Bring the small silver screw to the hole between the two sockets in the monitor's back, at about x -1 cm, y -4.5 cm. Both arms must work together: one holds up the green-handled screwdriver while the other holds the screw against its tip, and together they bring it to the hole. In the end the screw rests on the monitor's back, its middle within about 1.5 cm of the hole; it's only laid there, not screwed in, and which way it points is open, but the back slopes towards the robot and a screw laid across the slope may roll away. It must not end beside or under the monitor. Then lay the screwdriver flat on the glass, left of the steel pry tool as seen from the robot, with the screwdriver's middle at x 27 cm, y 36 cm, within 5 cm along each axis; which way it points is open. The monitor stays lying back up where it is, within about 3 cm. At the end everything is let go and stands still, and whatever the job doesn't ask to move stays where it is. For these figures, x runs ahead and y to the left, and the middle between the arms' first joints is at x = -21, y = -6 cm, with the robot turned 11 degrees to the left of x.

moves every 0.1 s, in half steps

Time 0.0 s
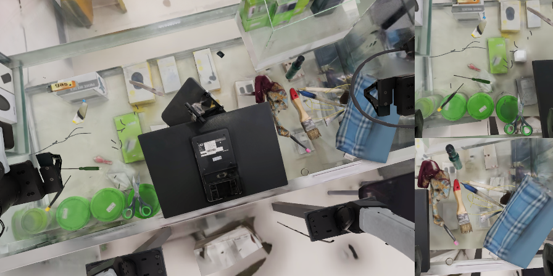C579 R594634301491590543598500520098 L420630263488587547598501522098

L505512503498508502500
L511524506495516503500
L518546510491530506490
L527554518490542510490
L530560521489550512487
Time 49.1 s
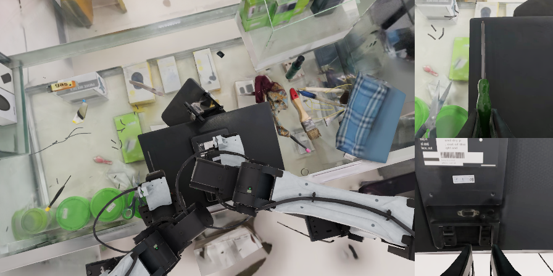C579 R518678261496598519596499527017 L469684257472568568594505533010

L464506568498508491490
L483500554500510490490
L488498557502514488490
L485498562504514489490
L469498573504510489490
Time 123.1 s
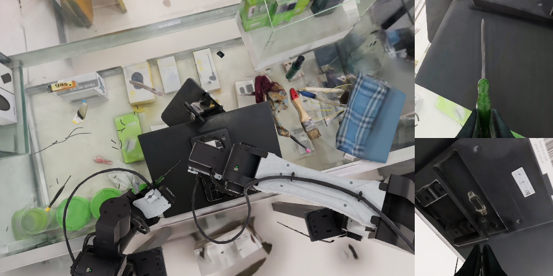C579 R518687261500600500536500593004 L468685255532569565561537430010

R499516504498648498500 L536486493506556511490
R498520508502616500500 L534488493506554511490
R496522511505584503500 L534490493506554509490
R495526515513564505500 L533490490504552509490
R496530520519556508500 L533490490504550509490
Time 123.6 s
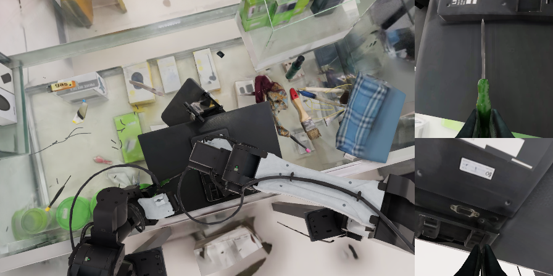C579 R518689261500600501583499556004 L471685255541573555537542417010

R495526525525554509500 L551494490505538503490
R490520529530552514500 L566500487504526499490
R486512528530544514500 L580506488503518496490
R488510528526538513500 L577512493503506495490
R489510526520526510500 L569520500501498494490
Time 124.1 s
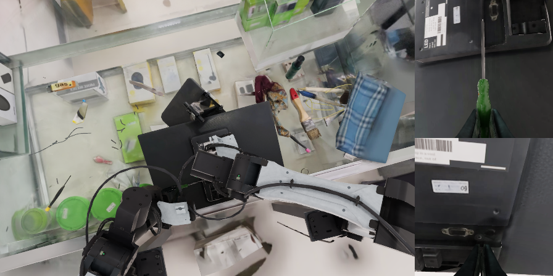C579 R518692263498599512595498532004 L484686252547574548520544413010

R493512525517516508500 L563522503499492494490
R496510520513508505500 L545512507502490492490
R496512518512506502500 L539506510502490492490
R497514516510504502500 L537502510504492491490
R499516516510502500500 L538506504502496492490
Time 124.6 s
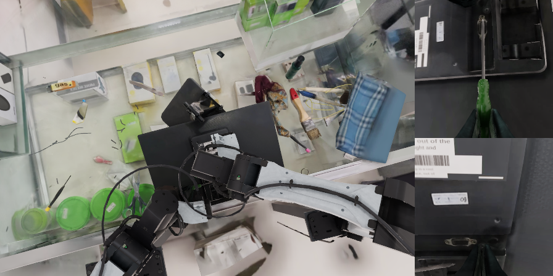C579 R517693264496599514596500528004 L492690252545575548522543413010

R501518516510502500500 L534504503502498492490
R501520515508502500500 L528504504502498492490
R501520515508502500500 L520502502502498492490
R501520515509502498500 L520502502501500494490
R503522515509502498500 L522504500499500494490
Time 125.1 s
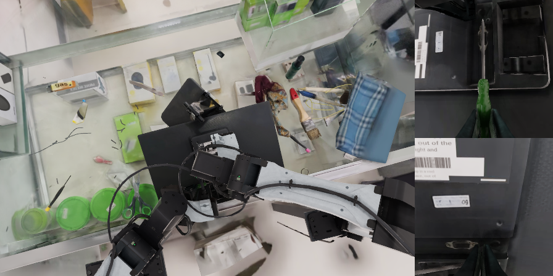C579 R517694264495599515596501528004 L495691253545574550523544413010

R503522515509502498500 L521506498
R503524515509502498500 L523506499499502494490
R503524515509502498500 L524502501502502492490
R503524515509502498500 L522502500502502492490
R505522515509502496500 L516500499499502494490
